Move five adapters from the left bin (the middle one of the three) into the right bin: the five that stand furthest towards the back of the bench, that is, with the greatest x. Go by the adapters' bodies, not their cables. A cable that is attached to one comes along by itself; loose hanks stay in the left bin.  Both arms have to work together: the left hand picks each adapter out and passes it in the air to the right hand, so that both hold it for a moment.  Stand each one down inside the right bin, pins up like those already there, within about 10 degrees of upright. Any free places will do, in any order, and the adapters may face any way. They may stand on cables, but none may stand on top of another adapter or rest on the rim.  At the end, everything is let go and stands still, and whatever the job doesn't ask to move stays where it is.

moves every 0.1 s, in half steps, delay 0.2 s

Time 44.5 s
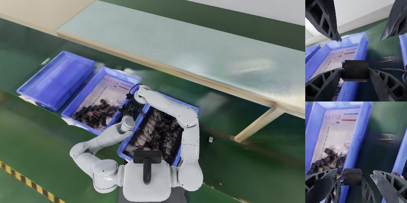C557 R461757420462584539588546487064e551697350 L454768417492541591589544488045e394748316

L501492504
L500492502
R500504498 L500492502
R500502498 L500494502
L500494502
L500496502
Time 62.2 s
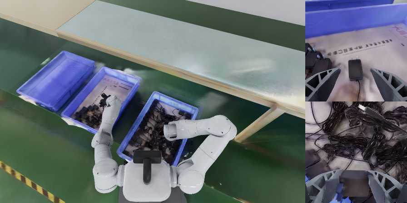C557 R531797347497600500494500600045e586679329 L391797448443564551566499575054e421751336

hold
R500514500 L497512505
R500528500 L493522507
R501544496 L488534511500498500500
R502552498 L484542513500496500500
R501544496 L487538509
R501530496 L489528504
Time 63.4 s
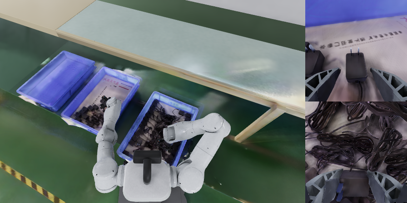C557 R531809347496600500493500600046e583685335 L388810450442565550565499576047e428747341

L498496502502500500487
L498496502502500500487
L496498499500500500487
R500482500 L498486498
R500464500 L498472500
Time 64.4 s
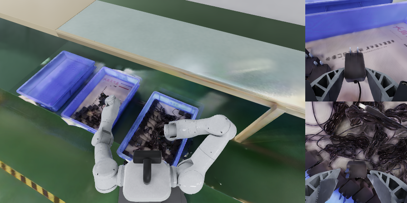C557 R531794346496600496501504600055e585676328 L388796450443562554570503571034e420749337

R438408588496550513500e460462502 L540408474506532517490e455526448
R427440602495550513500e431468530 L558426462505534513490
R423460613496550511500 L562434453505532515490
R420470610494550511495 L575452446503532516490
R419472606496550513495 L580466441503534516490
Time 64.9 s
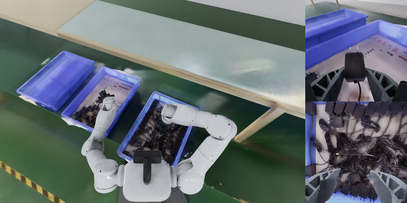C557 R517771364482598492545515588055e579668325 L397774444453553571587512548034e406754324

R420472608498550513500e407490533 L582478439503534516490
R419472606498548513500e398490529 L585486436501534516490
R426472611502550512500 L587490436501534516490
R426474609503550514500 L587490436504534518490
R424476607502550512500 L590494439502534518490
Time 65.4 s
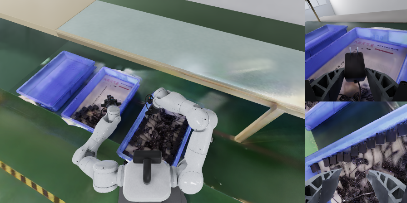C557 R495762391466594501578528557050e559668335 L417766429469545584594525522034e396754311

R422476608504550511500 L595498444501534516490
R410486592506548511500 L598504460501534516490
R382488583503558524500e513668573 L603514473501534516490
R394498552502568528500e499622545 L592516490501532516490
R421514512502566528500e500572522 L582516500501532514490
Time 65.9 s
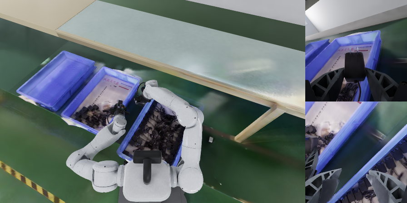C557 R475756416463590522592531525050e550680344 L440766417488540591592540495034e391752305

R452520483501538516500 L554512503502520508490
R474514485501520506500 L529508502501506504490
R491506494500510502500 L516502501
R494504493 L508498500e500492508
R499502496 Le495490505
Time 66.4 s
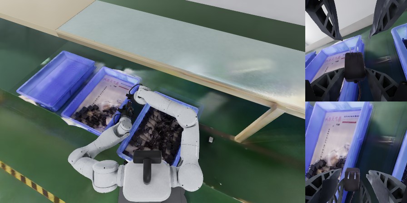C557 R461758421463583541588545488050e550695349 L455769417501538592586547479034e392751309

R499502496
hold
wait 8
R490518502
R482536504
R478542502
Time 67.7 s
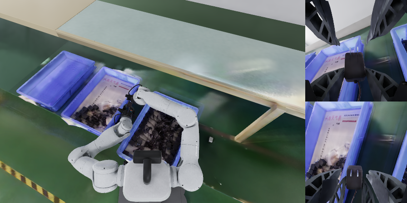C557 R461759420463583541588546488050e549696350 L455769417501538592586547479034e392751310

R481538506500498498500
R487526507
R493518504
R496508503502500500468
R498502502502498500468
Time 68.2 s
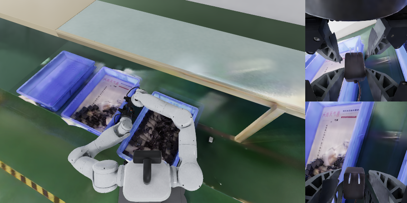C557 R457767421463584541589545488050e545700350 L455769417501538592586547479034e392751310

R498500500500498500482
R498500500500500500487
R498500500500500500487
R498500500500500500487
hold
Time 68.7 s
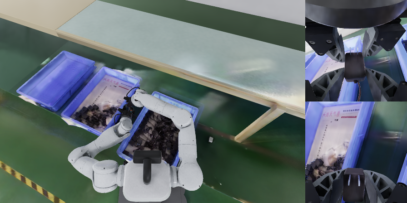C557 R456767421463583541589545488032e544700351 L455769417501538592586547479034e392751310

hold
hold
hold
L502502500500500500517
L502502500500500500517
L500502500500500498512
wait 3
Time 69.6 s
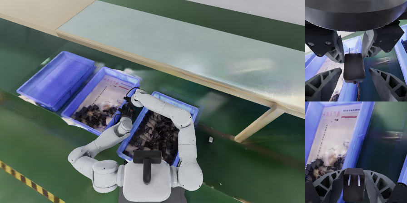C557 R456767421463583541589545488032e544700351 L455769417501538592586547479049e392751309

hold
R506496509 L501490485
R510490520 L502480469
R515482532 L507470456
R517478535 L506468450
R535488511500490498490 L460474473500498498500e462460473
R552498485497480495490 L412484497499492496500e445432458
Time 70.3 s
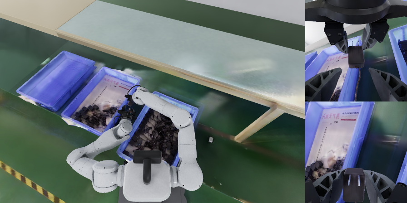C557 R459765425463584540589545488032e544700350 L456765410501538592586547480049e390749307

R566506472492472489490 L380488520498474490500
R565506469491464485490 L377498529496460480500
R563508469493462485490 L375502535496456478500
R561510469493464485490 L375502535496456480500
R559518468494464483490e515476493 L373500536496454480500e513522505
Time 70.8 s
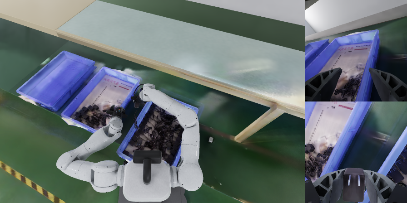C557 R472766419462589525593537509032e552698350 L432763412487542590593536497049e383742301

R557524468496464482490e509474492 L376504535495456476500e519528513
R558534472498462480490 L378516535495456476500
R551540471498462480490 L377524537496454478500
R541550469498462482490e479472496 L394548540495456476500
R537554472500462482490 L406566539495456476500
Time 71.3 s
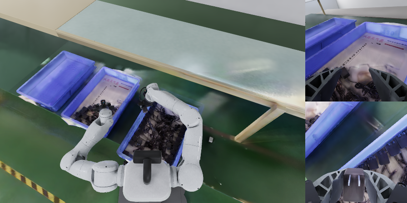C557 R486773411471595509588523541032e555695349 L400766420462552576592519534049e387746304

R540556478503462477490 L432594536493456477500
R532562475502462479490e478502502 L450608535493456477500e576542562
R522566475502460481490 L471598526493458477500e578534562
R520568476505460483490 L481578518495458476500
R512554479504472487490 L487546515498476488500
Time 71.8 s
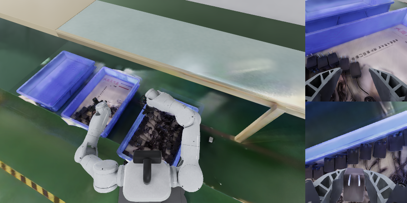C557 R495787405486599503570508570032e550692349 L380787429447565555574504567049e399754316

R509538482502480491490e465484497 L492530510500494498500
R504516491501488496490e471478496 L495512505
R510500500501496494490 L503504504
R503498504 L505500503
L505500503
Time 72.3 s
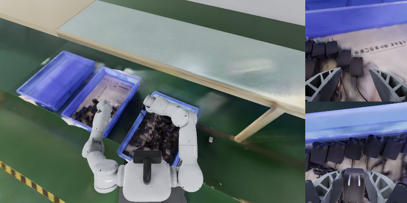C557 R497797401494600503555501583032e545692349 L377797431444569546564500577049e407756323

L505498503
L505498503
hold
hold
hold
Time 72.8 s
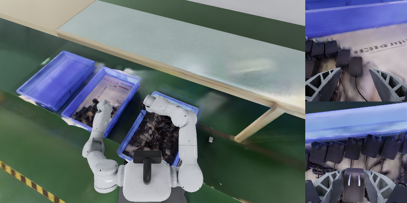C557 R497797401494600503556500583032e545692349 L378797432445569546564500577049e408756324

hold
R500514500 L496512503
R500528500 L491522506
R502544500 L487540507
R502550500e468514502 L484548509
R502542500e463504499 L487546507
R507526503 L490534502
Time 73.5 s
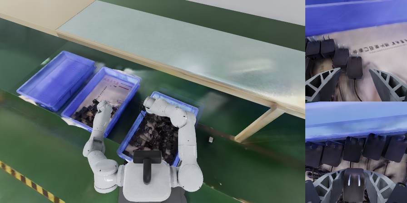C557 R497804401493600503556501583032e543695350 L376803434445569547564499577049e409756324

R503514505 L496522501
R500510500 L496514501
R498504500502500500514e483492497 L498506500500498500470
R500502502502500500511e483490495 L500502498500498500470
R503498504502500498506 L500500500500500500484
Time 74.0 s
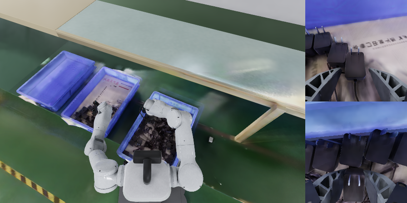C557 R497809401494600503556501583033e539697350 L375809435445569546564499577043e410756326

L500500500500500498488
L500500498500500498488
L498500498500500500488
R500480502 L498486498
R500462500 L498474498
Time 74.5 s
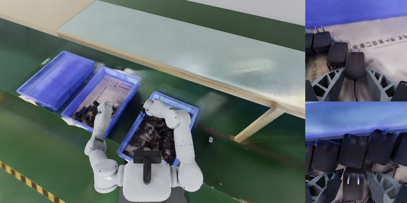C557 R497809401494600504556500583042e537695349 L375809435445569546564499577032e410755326

R500432500499506504500 L498444500501508504490
R500410500497510507500 L498420502502518510490
R498406509498522511500e510438478 L508394498505526515490
R491414508495534515500e510444478 L521386494503532516490e462502461
R495420513496536513500 L544388487504534518490e469506459
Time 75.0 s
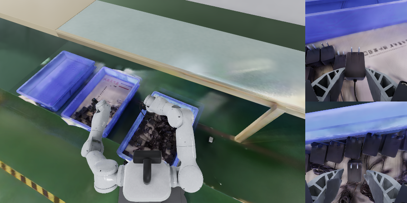C557 R497795401491600502561504579042e539687347 L375796434445566551570503571032e406754323

R487422519499534515500 L563396479507532515490
R477426525499534516504 L588424470505534515490
R469430529499536516500 L601442463504534518490
R464436536501536516500e479478486 L614466459504534518490
R459442541503534516500e473484489 L618478458504534518490
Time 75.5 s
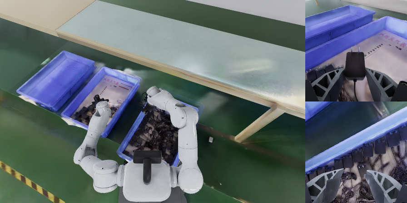C557 R492775404478597504582517555044e541677343 L390771429454557568587513548032e397755313

R458450543505534513500 L620490456502534518490
R454454544505536513500 L618488456502534518490
R447454539505534515500 L620492457502534518490
R433446542504542528500e588622550 L621494461504534518490
R422446540504548532500e544598534 L625506475504536518490e502496512
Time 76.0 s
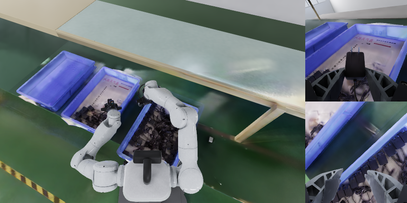C557 R482764414471595515592523530045e542678343 L420765419468548582594527521032e395756307

R418464527504548530500e504564520 L630514486501536516490e511496524
R427496500504536522500 L606516497502534518490
R440514488505532515500 L585516505504534518490
R462516485504524509500 L548514505500520512490
R473512487504516507500 L526510505499508504490
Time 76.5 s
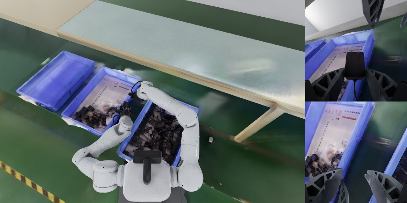C557 R465756422463586535591541496045e550694349 L449767415488541590591542493032e396755310

R486506493503506504500 L513502504e497486515
R494504493 L506500501e494486509
L498496502
hold
hold
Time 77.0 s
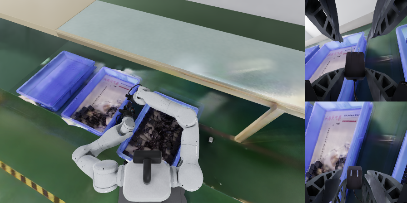C557 R461758420463583541588545488045e549696350 L455769416493541591588545487032e396753313

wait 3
R488520502
R478540504
R476548501500498498500
R480542502
R488528502
R492518502
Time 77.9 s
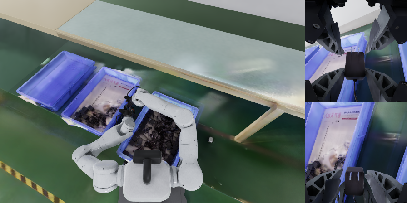C557 R457765421463583541588545489045e546699350 L455769416493541591588545487032e396753313

R496508503500500498473
R498502500500500498473
R500500500500500500486
R500502500500500500487
R500502500500500498487
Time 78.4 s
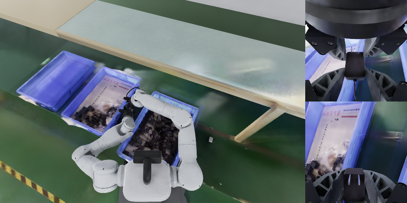C557 R456768421463583541589545489032e544701351 L455769416493541591588545487032e396753313

R500500500500500498487
hold
hold
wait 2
L500500498500500500516
L500500498500500500516
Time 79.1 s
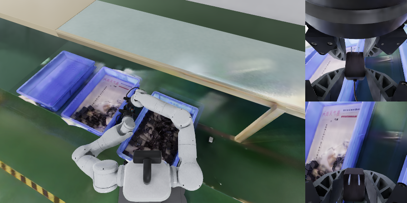C557 R456768421463584541589544489032e543701351 L455769416493541591588545487032e396753313

L498500500500500500511
hold
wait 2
R502494510 L501494484
R506490519 L503486467
R515482532 L501480455
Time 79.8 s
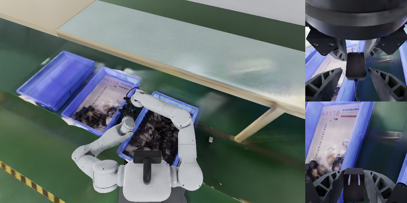C557 R456768421464584541589544489032e543701351 L455768415492541591588545487047e395752312

R517478535 L494478450
R544484505495480495490 L442488477500496498500e451452467
R567494470489458486490 L396500509499492496500e431426453
R591498467488454482490 L366500525500476492500
R589498466490452482490 L366504525496464482500
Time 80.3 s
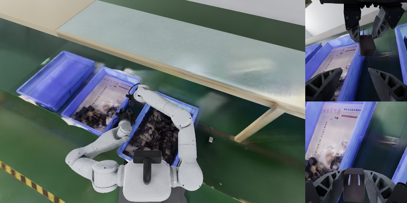C557 R463765423462587533592540499032e544699350 L447766408492542590589543488047e389748306

R591498474494454479490e527468491 L369508526496462480500
R594496479494454479490e494426481 L367504529496460480500
R602492490497454476490 L367506527496460480500e500506490
R618490497502450469490 L367502527498460480500e505514495
R640504494503440463490e430430467 L370514524496460478500
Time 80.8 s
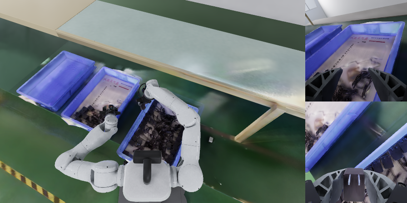C557 R482765415466594510589528536032e550691348 L414767414472548583595528516047e382740300

R660512494502434459490e459456478 L371516528496460478500
R644546487503428456490e465482489 L380534532496460478500
R619578482503428456490e467504498 L387550535498460480500
R569600480500452469490 L411580536496460478500
R520604486497480486490 L428598537496460478500e562550563
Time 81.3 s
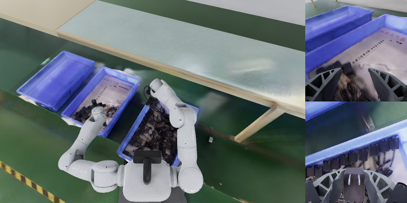C557 R503771415485599506568506573032e540681344 L381773421455558568587512548047e385744304

R505592493499492496490 L457592531496464478500e566542564
R501582496 L476576521495464476500
R501558496 L485546517498480488500
R503542495 L492530512499494496500
R502520500 L497516505
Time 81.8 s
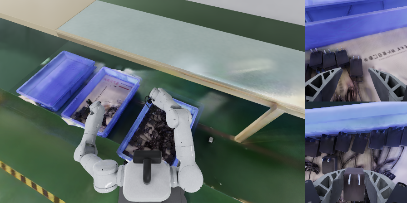C557 R508793414494600505555500583032e536690347 L368794429447569549568500573047e398752317

R502508498 L503504504
L503498504
L502500502
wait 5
R500514502 L499512504
R500528502 L495522507
R502546498 L489538508
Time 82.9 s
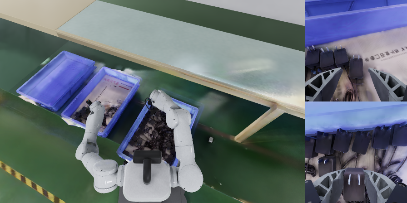C557 R508797413494600504555500583032e536693348 L367797430447570548567499574047e400752320

R499554496 L485548509
R497546496 L489544504
R497532496 L492534502
R498518500 L495520503
R498512500 L496512501
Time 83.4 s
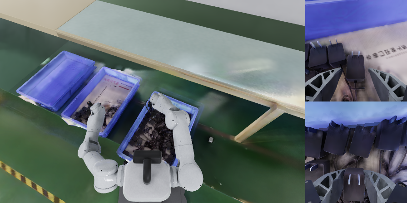C557 R509807413494600504556500583032e536699350 L364807432447570549567499574047e403753322

R498506498500500498514e487504498 L498504500500498500473
R500502498498500498511e487502498 L500502500500498500473
R500500500500498500507 L500500500500500500485
L498500500500500500488
L498500500500500500488
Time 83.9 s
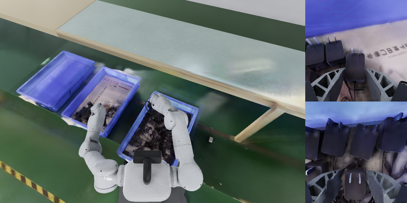C557 R509809413494600504556500583042e534701350 L364809432447570548567499574033e404753323

L498500498500500502488
R500482500 L500486500
R500464498 L500472500
R497432496498506502500 L498442500501508504490
R495410495497512505500 L496418503504518509490
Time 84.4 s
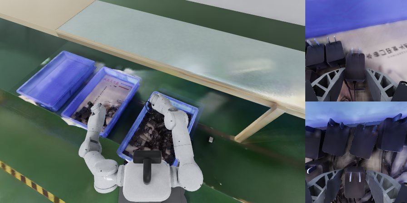C557 R509807413494600504555500583042e535699349 L364808432447570548567500574033e403753322

R494402499498522511500 L508390498505526515490
R491408498497532515500 L525376493504530518490e461492457
R484416501497536515500 L557378489506532517490e471498457
R472418504497534517500 L580392482507530515490
R461424508499534516500 L605424473506532517490
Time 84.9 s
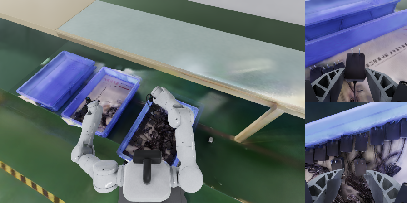C557 R507786412487599502571508570042e539685346 L368783431450563560580507559033e395750315

R453430511499534516500e482464481 L620448470506532517490
R441440512501534516506e470470482 L634474465504534518490
R442448518504534511506 L636484465504534518490
R436454515503534514500 L635488463504532518490
R434458515503534514500 L633488463504532518490
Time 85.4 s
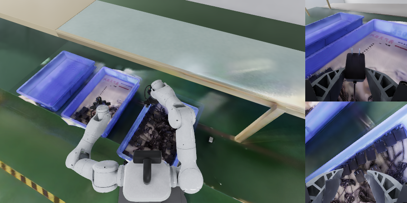C557 R494768414472596508588522543046e539678343 L397767424461553575592519535033e390750307

R432460518507534513500 L638490466503534516490
R407444517506542527500e630630556 L638494468503534516490
R395440517506550531500e580612541 L639502480503532516490
R396442519506556531500e534588528 L641510490503532516490
R413470503504550530500e507552515 L614514499503532516490
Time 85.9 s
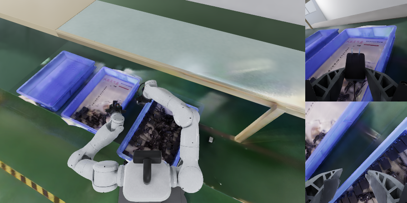C557 R478762418468592521594527522047e547684346 L431765416476545586594533509033e392753306

R430504488504536522500 L587516507503534516490
R462516491504526511500 L549512509502520512490e493474524
R472512491504516507500 L526510505501506506490e498480523
R484508493500506502500 L509500504
R492504491 L502500502
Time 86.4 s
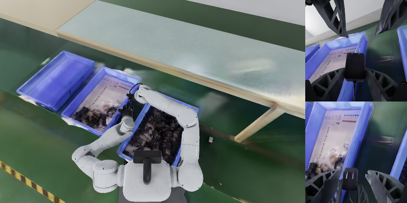C557 R462757421463584541589545489047e550695349 L454769416492541591589544487033e396753312

R497502496 L500498502
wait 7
R490520502500502502500
R478540504
R478548504498502500500
R483540506
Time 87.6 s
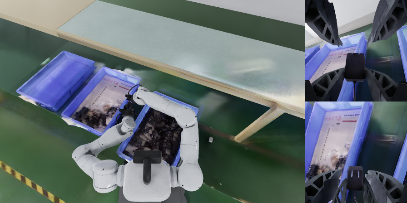C557 R459760420463583541588546487047e548697350 L455769417492541591588545487033e396752314

R489526506
R493516504
R499508504500502500471
R500502502500502500471
R500500502500500500484
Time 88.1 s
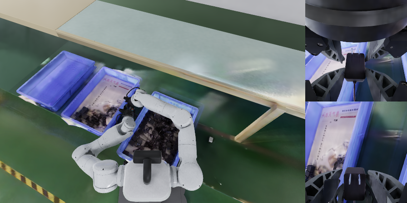C557 R456767421463583541588546486041e544701351 L455769417492541591588545487033e396752314

R500500502500500500488
R500500502500500500488
R500500500500500500488
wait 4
L500500500500500500516
L500500500500500500516
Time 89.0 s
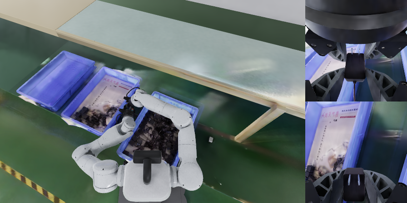C557 R456768421463584541588546486032e544701351 L455769417492541591588545488033e396752314

L500500500500500500511
hold
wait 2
R504494511 L501492484
R510490520 L503486467
R517482531 L497482454
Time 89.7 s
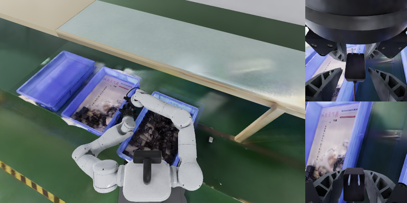C557 R456768421463584541588546486032e544701351 L455768416492541591588545488047e395752313

R519478535 L491480447e474480481
R531486471494488493490 L446488464492498491500e443448462
R541500402489476486490 L407496484484496483500
R544506375489472484490 L377492498484492483507
R546508374488472482490 L379494498484492481507
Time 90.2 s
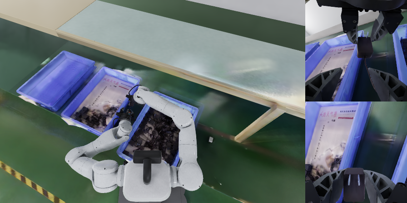C557 R462765420464586536590542490032e547699350 L449765406495546589591539485047e388745307

R544512375488470482490 L373496499482490479509
R542514375490472482490 L376496501482490479506
R546536383490472480490 L390496502482490481509
R543556391490470482490 L408498500480492482507
R548586413494472479490 L434500499480492480509
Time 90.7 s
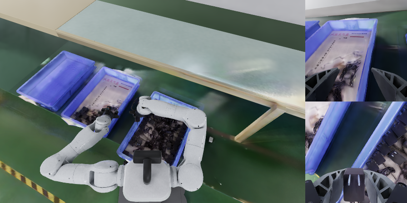C557 R473770387473595518596525511032e562696348 L421765405502561579598516485060e375721290

R547606427493472477490e488492502 L451494502482490479506
R536596446493472477490e465486507 L474494503492494489500
R531574471499470474490 L487494505
R516548487498478482490 L498500500
R510536490497484486490
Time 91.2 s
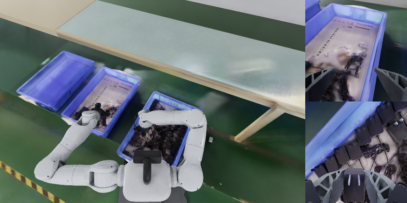C557 R484791369489599508593507535032e561696348 L410765405508571570599500490070e374715287

R505518497500492492490e476490503
R502506498e485488499
R501498504
hold
hold
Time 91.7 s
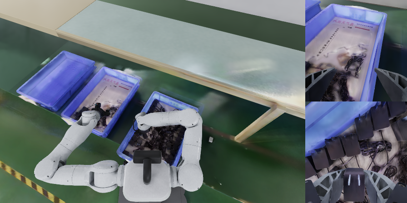C557 R485797367497600506590500544032e555696349 L410765405508571571599500490070e374715287

R504514499
R507526496
R507544494
R505554495e480510504
R503544495e476498503
R504526501
